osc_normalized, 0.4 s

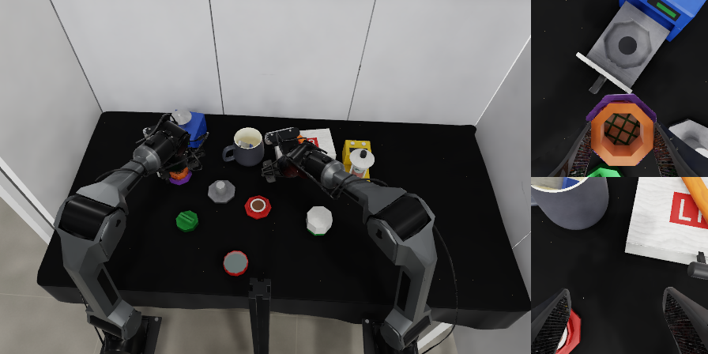R 401 -51 101, 52 18 -84, 32 -95 0, 73. L 384 227 111, 32 15 -94, 43 -90 1, 47. Camera -243 -19 961, 58 1 -81, 2 -100 0

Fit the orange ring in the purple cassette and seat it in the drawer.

[0.000, 0.000, 0.000, 0.000, 0.000, 0.000, -0.49, 0.093, 0.103, 0.052, -0.006, 0.006, 0.112, 0.19]
